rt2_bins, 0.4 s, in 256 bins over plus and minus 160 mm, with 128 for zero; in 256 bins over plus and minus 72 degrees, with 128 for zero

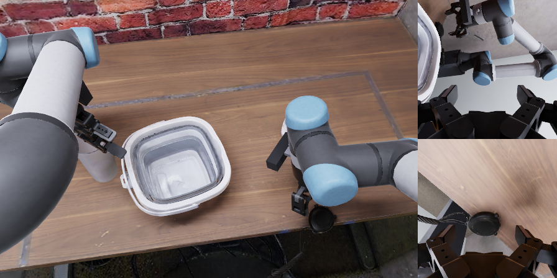R 332 -188 83, -18 -22 -96, 73 -68 2, 85. L 420 229 280, -61 -79 -10, -18 2 98, 85. Camera 22 110 875, 54 -9 -84, -16 -99 0

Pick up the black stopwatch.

0 115 116 117 128 129 127 0 132 131 134 129 141 138 1
